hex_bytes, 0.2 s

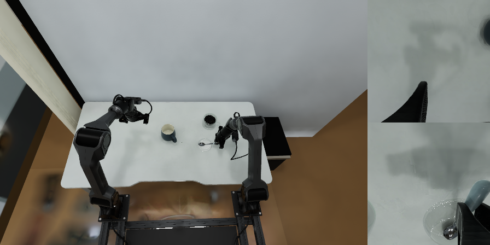R 217 1102 569, -23 97 1, -7 0 -100, 12. L -242 894 584, 2 97 22, 100 -1 -7, 99. Camera 1154, 1 84 54, 100 -1 0

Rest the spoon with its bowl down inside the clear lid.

800800800800800800FFF7FF804801800800800000
